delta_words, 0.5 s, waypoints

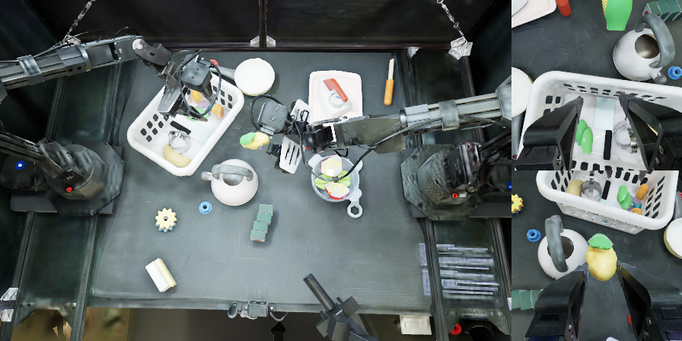R 10 746 326, -67 70 26, 28 -9 96, 30. L -123 758 410, 57 80 -22, -39 2 -92, 41. Camera 925, -1 95 32, 100 1 0

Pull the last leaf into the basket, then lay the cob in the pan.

R left 2 up 5 away 5 tipnear 5 cw 6 tipleft 3 close 30 L right 40 up 22 near 34 tipnear 7 ccw 3 tipright 11 open 1
